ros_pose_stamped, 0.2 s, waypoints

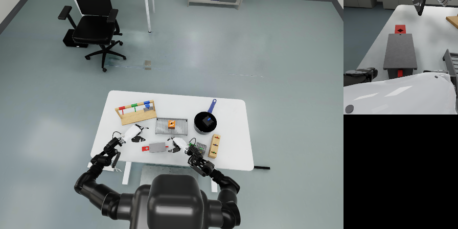R 365 37 13, -17 90 -41, 98 18 0, 70, tips -52 92 195, -52 192 182, -63 128 153, -84 130 144, -104 131 134. L 423 198 63, 0 -90 -45, 87 -22 44, 70, tips 39 107 194, 39 198 188, 56 130 159, 76 134 150, 96 137 141. Camera 67 10 1147, 43 2 -90, 7 -100 2
right_pose: {position: {x: 0.3652, y: 0.0367, z: 0.0131}, orientation: {x: -0.537, y: -0.644, z: -0.348, w: 0.420}}
right_gripper: {position: 0.0702}
right_thumb: {thumb_x: -0.0516, thumb_y: 0.0918, thumb_z: 0.1955}
right_index: {index_x: -0.0523, index_y: 0.1921, index_z: 0.1815}
right_middle: {middle_x: -0.0635, middle_y: 0.1282, middle_z: 0.1525}
right_ring: {ring_x: -0.0839, ring_y: 0.1304, ring_z: 0.1441}
right_little: {little_x: -0.1035, little_y: 0.1309, little_z: 0.1338}
left_pose: {position: {x: 0.4233, y: 0.1979, z: 0.0626}, orientation: {x: 0.733, y: 0.431, z: -0.266, w: 0.454}}
left_gripper: {position: 0.0702}
left_thumb: {thumb_x: 0.0386, thumb_y: 0.1071, thumb_z: 0.1942}
left_index: {index_x: 0.0387, index_y: 0.1975, index_z: 0.1882}
left_middle: {middle_x: 0.0556, middle_y: 0.1304, middle_z: 0.1589}
left_ring: {ring_x: 0.0757, ring_y: 0.1344, ring_z: 0.1500}
left_little: {little_x: 0.0955, little_y: 0.1373, little_z: 0.1407}

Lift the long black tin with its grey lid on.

right_pose: {position: {x: 0.3660, y: 0.0383, z: 0.0142}, orientation: {x: -0.536, y: -0.646, z: -0.348, w: 0.418}}
right_gripper: {position: 0.0741}
right_thumb: {thumb_x: -0.0516, thumb_y: 0.0919, thumb_z: 0.1955}
right_index: {index_x: -0.0525, index_y: 0.1916, index_z: 0.1817}
left_pose: {position: {x: 0.4233, y: 0.1980, z: 0.0627}, orientation: {x: 0.733, y: 0.431, z: -0.266, w: 0.454}}
left_gripper: {position: 0.0747}
left_thumb: {thumb_x: 0.0386, thumb_y: 0.1073, thumb_z: 0.1942}
left_index: {index_x: 0.0391, index_y: 0.1967, index_z: 0.1887}
